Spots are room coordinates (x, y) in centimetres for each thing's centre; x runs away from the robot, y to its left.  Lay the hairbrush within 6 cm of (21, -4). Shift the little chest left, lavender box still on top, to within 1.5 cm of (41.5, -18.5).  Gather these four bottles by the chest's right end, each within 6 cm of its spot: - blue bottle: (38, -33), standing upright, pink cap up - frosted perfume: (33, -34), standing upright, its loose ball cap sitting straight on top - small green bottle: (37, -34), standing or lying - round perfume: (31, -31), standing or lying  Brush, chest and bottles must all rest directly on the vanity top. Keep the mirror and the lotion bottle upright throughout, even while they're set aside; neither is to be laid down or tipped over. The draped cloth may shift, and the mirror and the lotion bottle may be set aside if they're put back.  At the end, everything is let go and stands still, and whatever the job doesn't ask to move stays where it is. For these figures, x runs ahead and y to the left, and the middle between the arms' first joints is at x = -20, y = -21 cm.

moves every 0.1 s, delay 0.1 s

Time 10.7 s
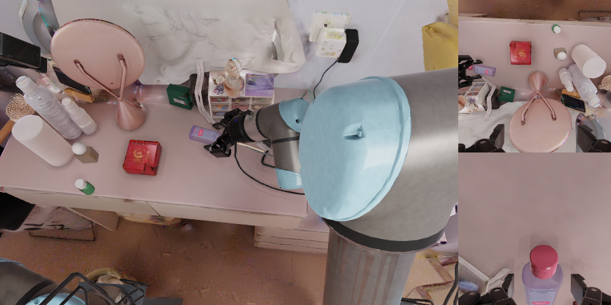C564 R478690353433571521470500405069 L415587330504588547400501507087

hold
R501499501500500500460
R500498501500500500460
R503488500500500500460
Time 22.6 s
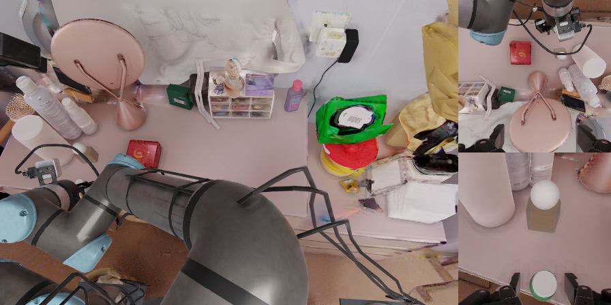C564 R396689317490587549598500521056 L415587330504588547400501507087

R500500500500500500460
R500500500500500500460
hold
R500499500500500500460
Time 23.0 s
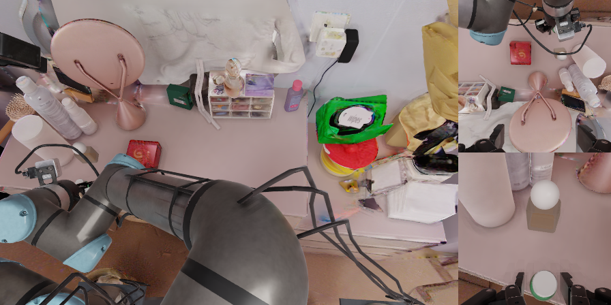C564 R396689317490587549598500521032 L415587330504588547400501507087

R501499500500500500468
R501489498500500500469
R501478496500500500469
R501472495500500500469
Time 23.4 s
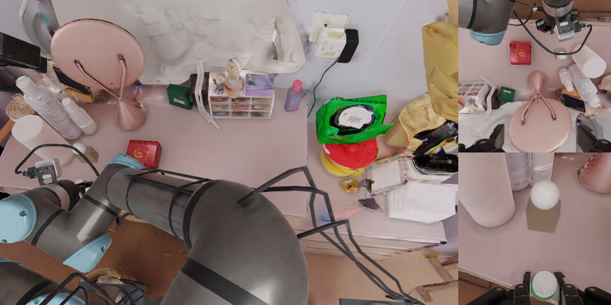C564 R396688317490587549598500521030 L415587330504588547400501507087

R501468494
R501475495
R500483496
R500489497
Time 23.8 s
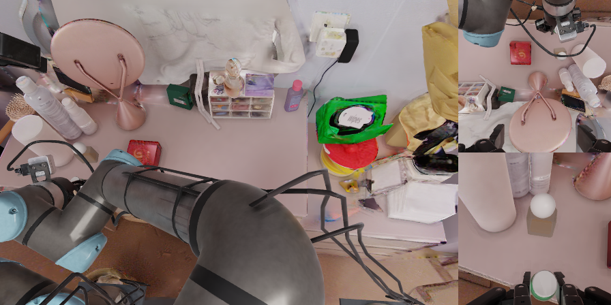C564 R396682316490587549598500521030 L415587330504588547400501507087

R500494498
R500496499
R500497499
R500498499
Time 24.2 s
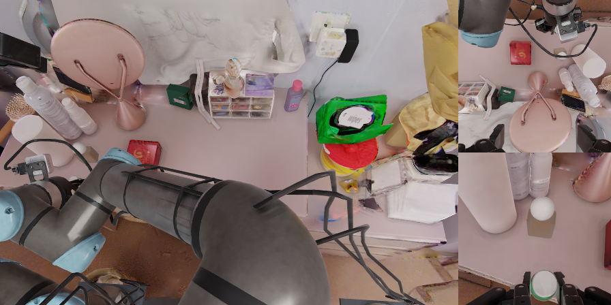C564 R396680316490587549598500521030 L415587330504588547400501507087

hold
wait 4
R510497504
R521494508
R543488515
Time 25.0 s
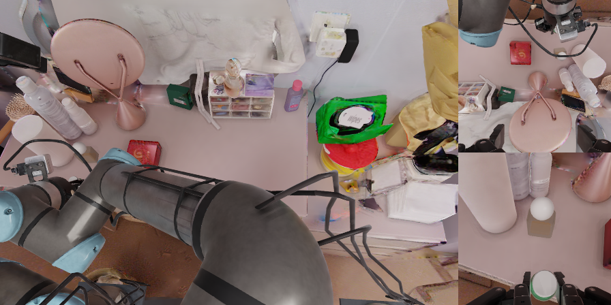C564 R398680315490587549598500521030 L415587330504588547400501507087

R561483522
R579480528
R590478532
R598479534
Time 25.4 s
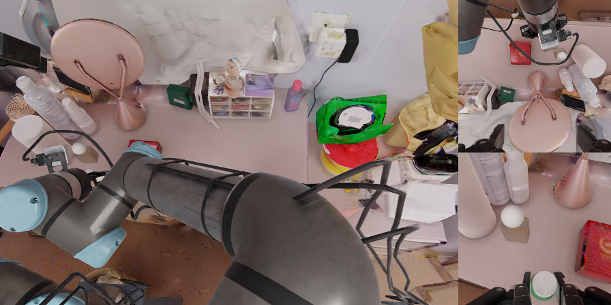C564 R413676321490587549598500521030 L415587330504588547400501507087

R602481535
R605486536
R606490537
R606495537
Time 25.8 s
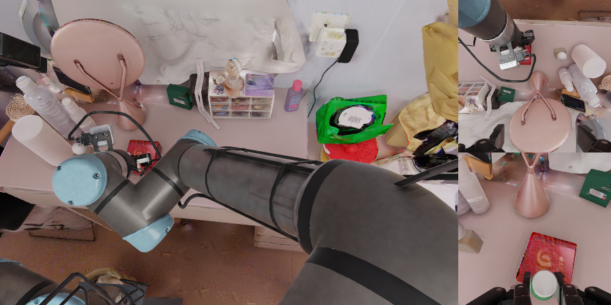C564 R437671330490587549598500521030 L415587330504588547400501507087

R606499537
R606502537
R606505537
R606507538
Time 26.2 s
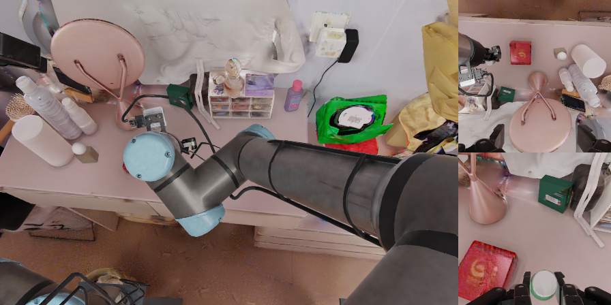C564 R466671340490587549598500521030 L415587330504588547400501507087

R606508538
R606509538
R606510538
R606512538
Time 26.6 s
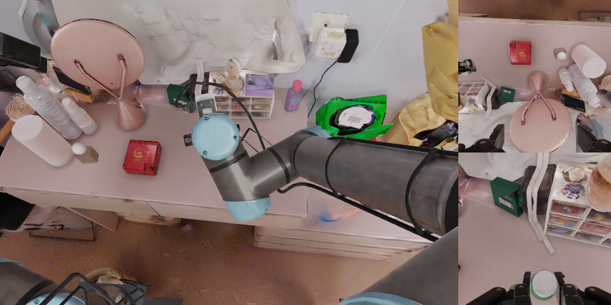C564 R491674350490587548598500521030 L415587330504588547400501507087

R605513538
R605514539
R605515539
R600516538
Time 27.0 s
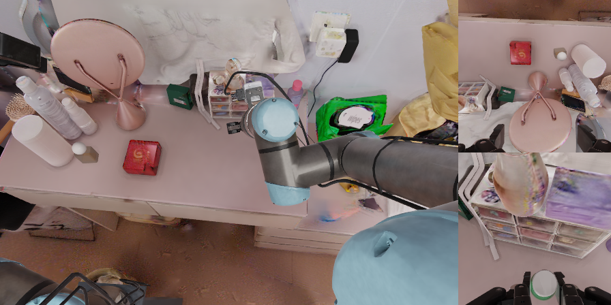C564 R516677359490587549598500521030 L415587330504588547400501507087

R596517536
R578522532
R562525527
R541526521
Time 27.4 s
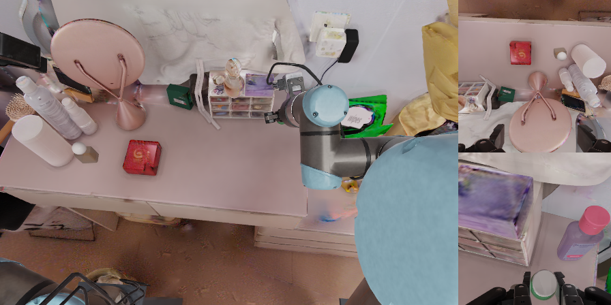C564 R535681367490587549598500521030 L415587330504588547400501507087

R525525516
R513520512
R506516508
R503511506
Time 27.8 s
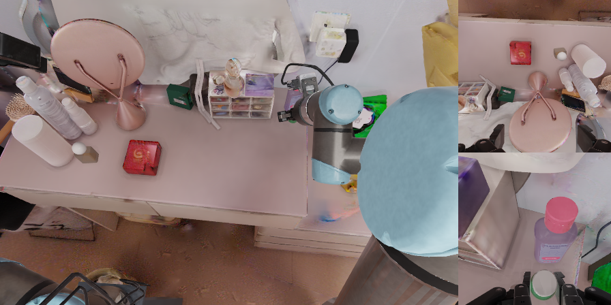C564 R540686370490587549598500521030 L415587330504588547400501507087

R502507504
R501504503
R501502502
R501501502
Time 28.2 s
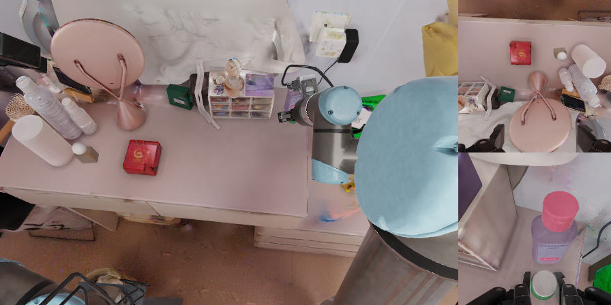C564 R540688371490587549598500521030 L415587330504588547400501507087

hold
hold
hold
hold
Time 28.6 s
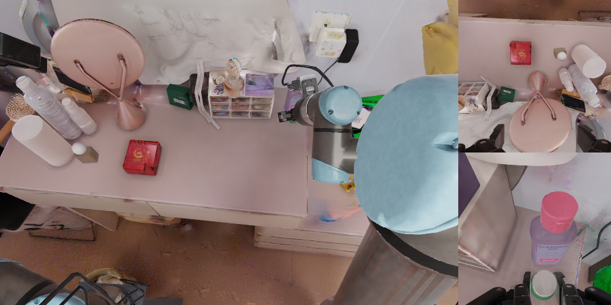C564 R541688371490587549598500521030 L415587330504588547400501507087

R500500499500500500520
R500500499500500500520
R500500499500500500520
R500500499500500500520
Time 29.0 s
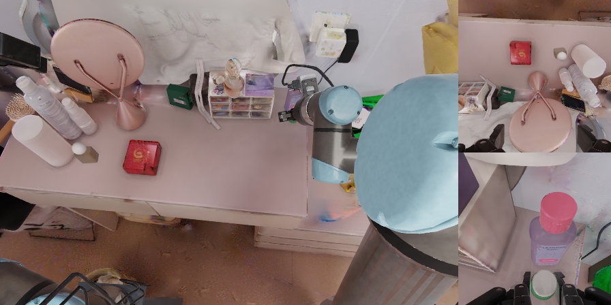C564 R541688371490587549598500521031 L415587330504588547400501507087

R500500499500500500520
R500500499500500500505
hold
hold
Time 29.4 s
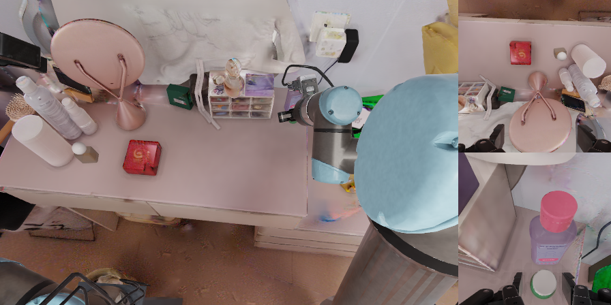C564 R541688371490587549598500521050 L415587330504588547400501507087

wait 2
R500488494500500500506
R501478488500500500506
R490463477500496501506
R478452468501492501506
R455449462501485502500
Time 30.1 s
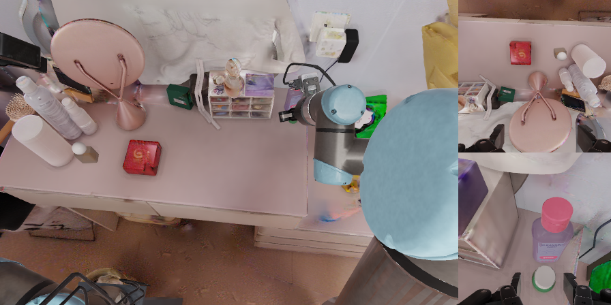C564 R540682367489587549598500522056 L415587330504588547400501507087

R434449458502478502500
R417456459502473503500
R405463461502470503500
R397473466502469503500
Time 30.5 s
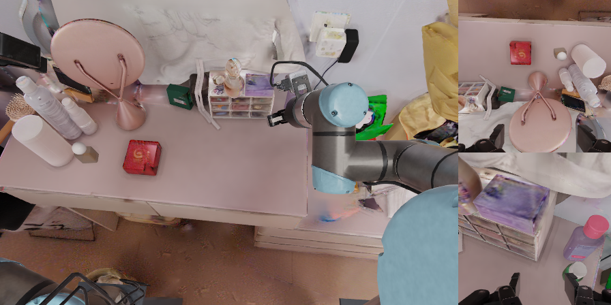C564 R524670358478585547592502540056 L415587330504588547400501507087

R391481470503468503500
R388489476503468503500
R386496479503468504500
R385502481502468503500
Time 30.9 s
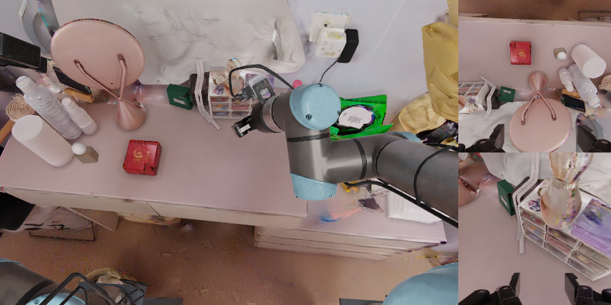C564 R498665351464584542578502562056 L415587330504588547400501507087

R385505483502468503500
R384507484502468503500
R384509485502468503500
R384510485502469504500
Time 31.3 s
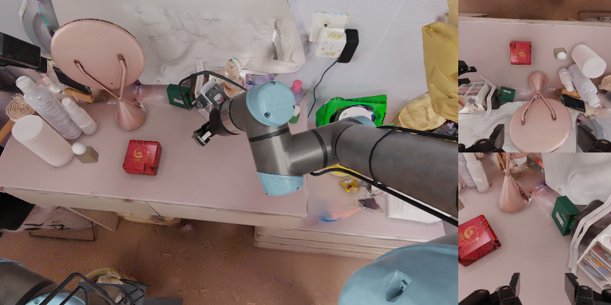C564 R471666348452582532559503581056 L415587330504588547400501507087

R384510485502469504500
R384511485503469504500
R384511485503468503500
R386511485503469503500
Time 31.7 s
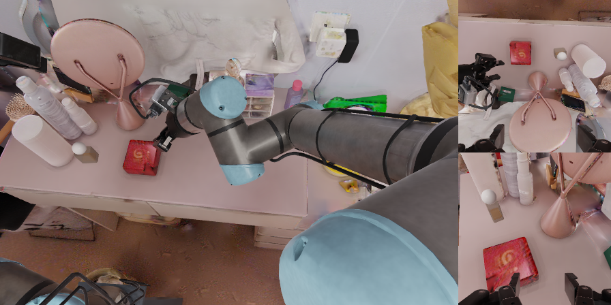C564 R439668344442579518533502594056 L415587330504588547400501507087

R388511485502469503500
R400510486502472503500
R411509487502475502500
R430508490501480502500
